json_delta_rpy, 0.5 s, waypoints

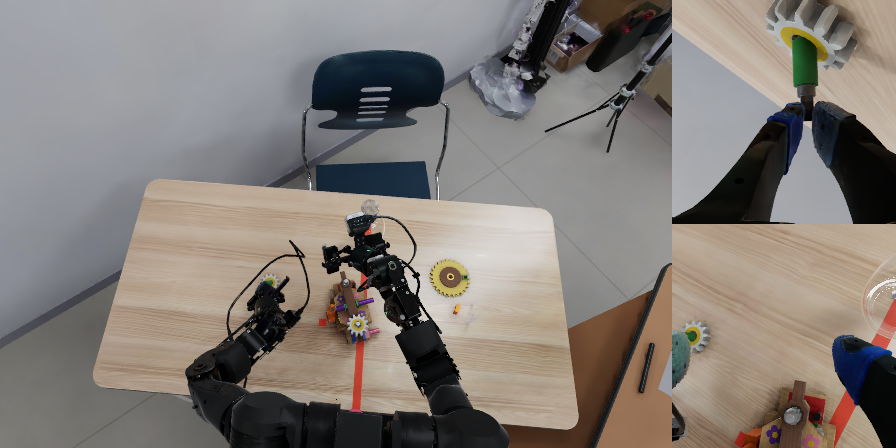R 430 70 203, 56 50 -67, 47 -85 -24, 77. L 361 262 51, 72 27 -64, -65 60 -47, 6. Camera -28 50 1249, 44 3 -90, 9 -100 1

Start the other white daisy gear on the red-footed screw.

{"right": {"position": {"x": 0.0, "y": 0.1, "z": 0.1}}, "left": {"position": {"x": -17.6, "y": 0.1, "z": -1.4}, "rotation": {"roll": 0.1, "pitch": 0.6, "yaw": 0.8}, "grip": 0.00}}
